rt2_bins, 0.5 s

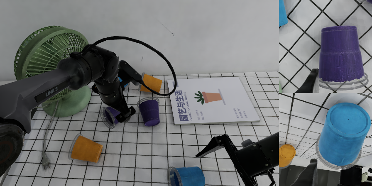R 192 -122 83, -12 74 -66, -95 -28 -14, 98. L 397 122 97, 23 -3 -97, -77 -62 -16, 96. Camera 13 37 584, 67 2 -74, 0 -100 -3

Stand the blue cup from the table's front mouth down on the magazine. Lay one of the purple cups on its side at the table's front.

0 128 128 128 128 129 128 0 128 128 128 128 128 128 3
